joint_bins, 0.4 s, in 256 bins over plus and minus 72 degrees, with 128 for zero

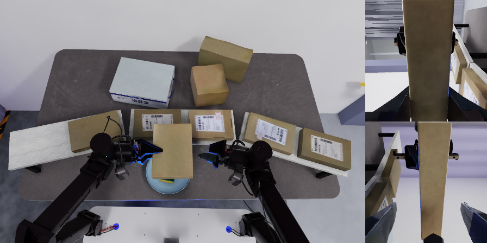R joints 11 60 35 23 -71 -94, 229 -98 282, 13 99 0, 0 0 100, 75. L joints -22 69 39 30 67 91, 228 44 281, 1 -100 0, 0 0 -100, 32. Camera -13 0 1041, 42 -4 -91, 0 -100 4

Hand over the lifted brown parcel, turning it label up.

143 144 141 122 130 121 97 128 128 128 128 128 128 56
